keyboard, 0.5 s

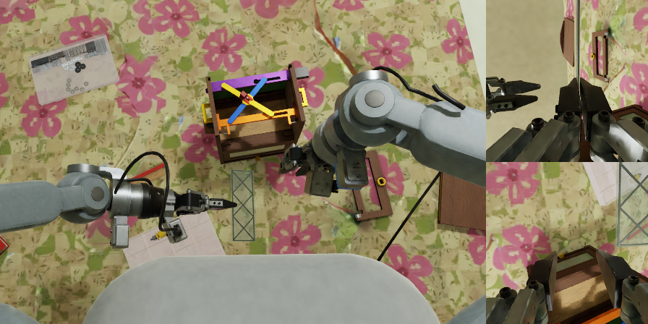R 95 906 217, -33 94 -7, -94 -33 0, 38. L -22 931 154, 92 38 2, -38 92 0, 3. Camera 1200, 0 97 26, 100 0 0

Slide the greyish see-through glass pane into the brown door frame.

R> d50 f38 w9 i1 q2 l3 x1 L> a17 r4 s4 i9 q4 x3
